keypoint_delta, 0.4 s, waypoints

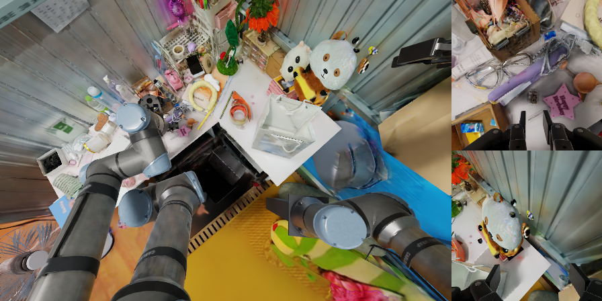R 387 332 266, 3 88 48, 100 0 -8, 87. L -293 673 257, -13 96 26, 99 10 12, 25. Camera 735, -6 97 23, 100 6 0

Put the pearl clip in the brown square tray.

R500500500496500500505500500 L481569529515502479524509479
